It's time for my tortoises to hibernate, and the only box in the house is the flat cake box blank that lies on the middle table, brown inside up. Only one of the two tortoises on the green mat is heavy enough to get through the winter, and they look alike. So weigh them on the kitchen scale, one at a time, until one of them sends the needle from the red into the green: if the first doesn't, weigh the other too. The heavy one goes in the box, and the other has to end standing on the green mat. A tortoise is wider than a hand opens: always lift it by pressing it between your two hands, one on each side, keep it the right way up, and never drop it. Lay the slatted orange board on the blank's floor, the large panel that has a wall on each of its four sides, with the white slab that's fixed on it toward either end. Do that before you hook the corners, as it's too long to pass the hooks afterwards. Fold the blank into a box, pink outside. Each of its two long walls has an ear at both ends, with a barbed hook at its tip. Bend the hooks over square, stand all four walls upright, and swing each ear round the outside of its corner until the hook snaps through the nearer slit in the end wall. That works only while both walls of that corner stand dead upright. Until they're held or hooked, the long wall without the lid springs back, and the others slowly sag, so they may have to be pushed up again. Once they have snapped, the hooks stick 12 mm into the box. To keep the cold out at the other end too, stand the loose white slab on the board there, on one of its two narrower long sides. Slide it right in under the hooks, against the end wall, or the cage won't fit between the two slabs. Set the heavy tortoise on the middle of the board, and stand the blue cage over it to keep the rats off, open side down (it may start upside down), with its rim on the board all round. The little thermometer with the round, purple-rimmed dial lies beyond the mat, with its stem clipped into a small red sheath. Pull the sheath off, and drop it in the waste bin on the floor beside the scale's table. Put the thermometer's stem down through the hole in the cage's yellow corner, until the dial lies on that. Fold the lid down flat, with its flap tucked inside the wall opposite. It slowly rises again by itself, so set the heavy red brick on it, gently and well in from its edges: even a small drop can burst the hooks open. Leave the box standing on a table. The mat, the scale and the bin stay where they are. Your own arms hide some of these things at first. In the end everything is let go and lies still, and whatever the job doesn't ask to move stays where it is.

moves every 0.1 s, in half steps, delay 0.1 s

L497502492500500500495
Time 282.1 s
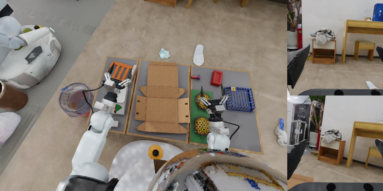C569 R589661328490466594599484504097e578682169 L474645349533479592594496466096e417676195

L494506485500500500495
L488518475496500501485
L486526472492500503487
L487528480483500507482
L490528487477500510488
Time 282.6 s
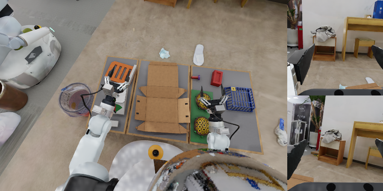C569 R589661328490466594599484504097e578682169 L472648345533481593594496466084e416674190

L493516495472500512489
L498518500466500513493
L501510506468500513492
L502514512468502513494
L501522520468502513492
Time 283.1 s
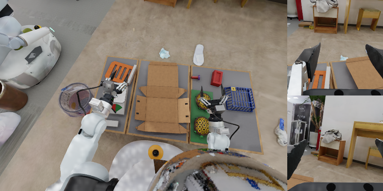C569 R589661328490466594599484504097e578682169 L471658344533517593594496467067e407669195

L500528526470500515494e454490598
L503540534468500515492e415444620
L503552536466502515494
L502558538468502515494
L500562540468500515500e439400629
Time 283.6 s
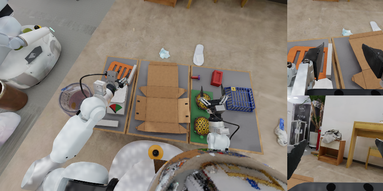C569 R589661328490466594599484504097e578682169 L472669350530548582595496468057e393660221

L499546531477500512500e462424593
L497544533479500511500
L503556536475500510500
L498550539477500512500e497440587
L496552539477500512500e501436585
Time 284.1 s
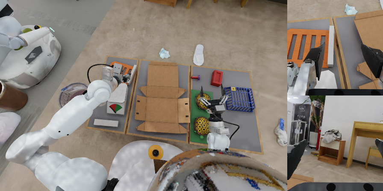C569 R589661328490466594599484504097e578682169 L473683358525568568595497468055e386643246

L496558541477500512500
L494560543477498512500
L496562543477498510500
L497560545477500510500e534430588
L496558543477500512500e540426587
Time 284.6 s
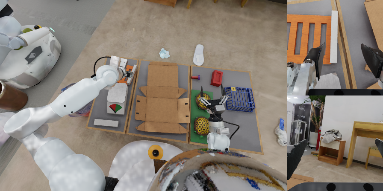C569 R589661328490466594599484504097e578682169 L474698367520583552595498468055e390630267

L491538534485498510500
L492532528489500508500
L495534523487500506500
L496532525489500506500
L495524523491498505500
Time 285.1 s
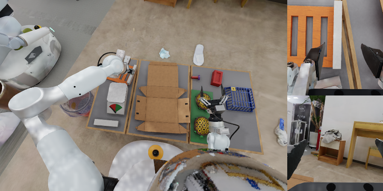C569 R589661328490466594599484504097e578682169 L474708373515590541595499468055e398619281

L494522515493498505500
L498514512494500503500
L496514511494500503500e521470521
L496512513e521470521
L498510512496500503500
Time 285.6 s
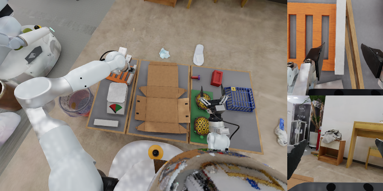C569 R589661328490466594599484504097e578682169 L474713377512593535595500468055e405612289

L497512509
L499508508496500503500
L499506504e516476514
Le509478509
L494498503
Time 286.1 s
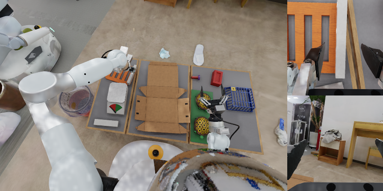C569 R589661328490466594599484504097e578682169 L474715378511594532595500468055e409609292

hold
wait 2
L505516507
L512532514
L510560511
L503574506e536510523
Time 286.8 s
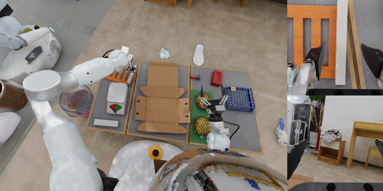C569 R589661328490466594599484504097e578682169 L476719381511594533595500468055e411609294

L496562499e531498520
L493548497498500502489
L497540505500500500489
L498532498500500500491
L497520496500500502489e516488510
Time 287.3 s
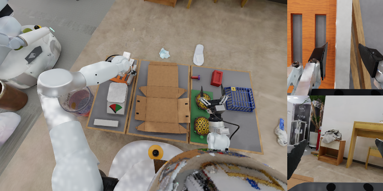C569 R589661328490466594599484504097e578682169 L476732381511594532595500468046e417612298

L500512498500500502492e518480511
L498506500498502502468
L496502501500500500471
L498498502500500500479
L500500500500500500491
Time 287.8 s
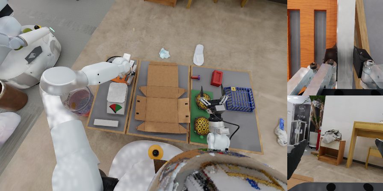C569 R589661328490466594599484504097e578682169 L476734381511594532595500468020e420610299

L500500500500500500491
L500500500500500500490
hold
hold
L500486500
L500470500
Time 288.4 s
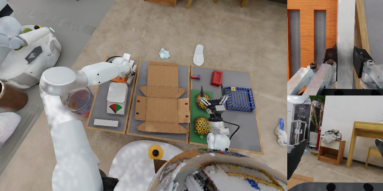C569 R589661328490466594599484504097e578682169 L476734381511594532595500468020e420609299

L500458502
L501456506e500460500
L503474504e505470503
L501488504
hold
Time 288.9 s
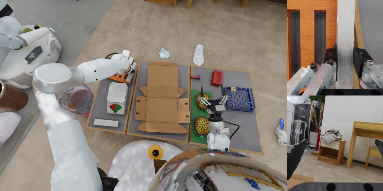C569 R589661328490466594599484504097e578682169 L475726381511594532595500468020e419604299

hold
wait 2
L502496502500504500490
L504494501500508500490
L509490503500518500490
L513488504500528500490e520468509
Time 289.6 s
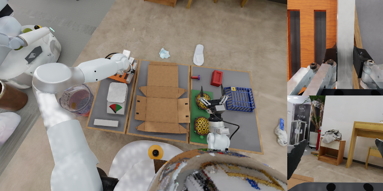C569 R589661328490466594599484504097e578682169 L477726381513594531593500463020e419603299

L515484506500532500490e526460512
L509480509502536502490
L509480509502536502490
L511482504500536502490
L515482504500536502490e536470513
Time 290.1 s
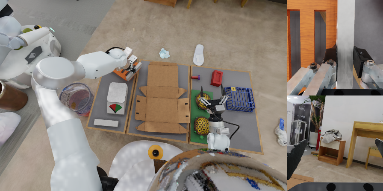C569 R589661328490466594599484504097e578682169 L481722381521594527579500439020e423597300

L515482504500536502490e540468512
L509482503500536502490
L509484503500536502490
L510486498500536502490
L514484498500538500490
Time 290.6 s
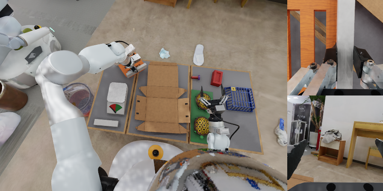C569 R589661328490466594599484504097e578682169 L486718380529594517551500414020e431592303

L511486494500536500490
L509488495502536502490
L510490488500536502490
L510488488500536502490
L510490486500536502490
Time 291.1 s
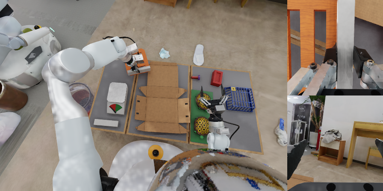C569 R589661328490466594599484504097e578682169 L490715378533594507523500403020e436591305

L509492482500536502490
L511494478500536500490
L508496474498536500490
L508498472498536502490
L510500470500536502490
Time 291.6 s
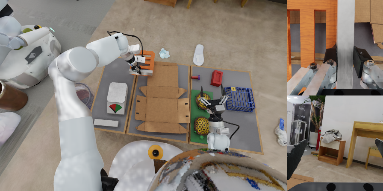C569 R589661328490466594599484504097e578682169 L493712372534594495486500401020e442591306

L509500466500536502490e502508502
L508498462498536502490e500508500
L516498459498536498490
L511504456498538500490
L509506450498538500490
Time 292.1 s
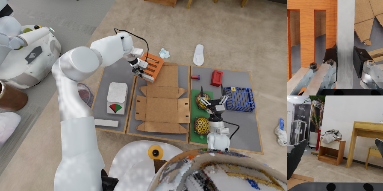C569 R589661328490466594599484504097e578682169 L496712364530594485454500411020e444591306

L509504450498538500490
L508502448500536502490
L508504448500536502490
L510504444498538500490e494500499
L507506442498538502490e490504500
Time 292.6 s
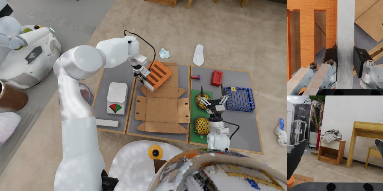C569 R589661328490466594599484504097e578682169 L499712353524594477429501430020e446589307

L513508437498536500490
L510510434498538500490
L508508436500538500490
L508508434500538500490e488504498
L506508432498538500490e482514499
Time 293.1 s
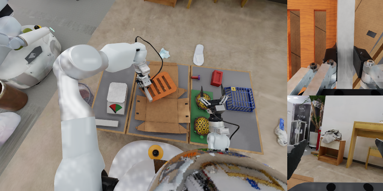C569 R589661328490466594599484504097e578682169 L501714338514594470410500457020e446587306

L512510429496536499490
L510510432498534500490
L507510440498530500490
L505506453500526500490e486518500
L503504465500520502490e480524501
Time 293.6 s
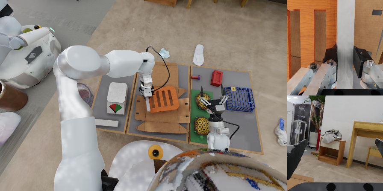C569 R589661328490466594599484504097e578682169 L503717322503594467401500490020e445588306

L505506467498514500490
L504506475498512500490
L499504480500510500490
L501504482500508500490e488516500
L500502486500506500490e486520500
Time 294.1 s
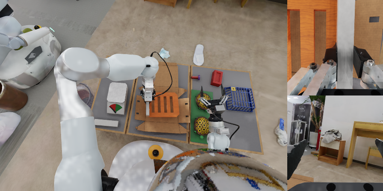C569 R589661328490466594599484504097e578682169 L504717316499594467400499502020e443591306

L500504488500506500490
L500504484498508500490
L500504484498506500490
L498504490
L497504496e492512501
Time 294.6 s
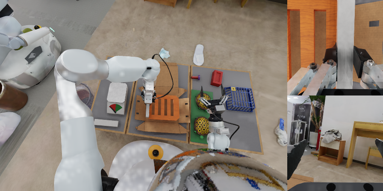C569 R589661328490466594599484504097e578682169 L504718313498594466400500507020e442593306

Le494512501
hold
hold
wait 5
L500518502
L502538502
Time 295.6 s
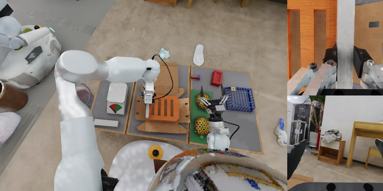C569 R589661328490466594599484504097e578682169 L504719313497594466400500507020e441595307

L502558500
L502566498e505562505
L500554498e498554502
L503536495
L504516501
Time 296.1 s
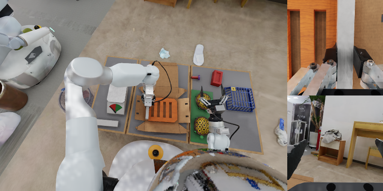C569 R589661328490466594599484504097e578682169 L504731313497594466400499507020e443605308

L504506499
L504500499500500498514
L502500500500500498512
L502500500500500500510
hold
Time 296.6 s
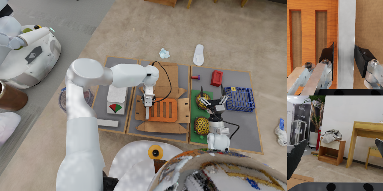C569 R589661328490466594599484504097e578682169 L504733313498594466400500507028e443607308

hold
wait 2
L498498500500500500508
L500496500500500500508
L500466500500500500506e481492497
L500440500e473478494
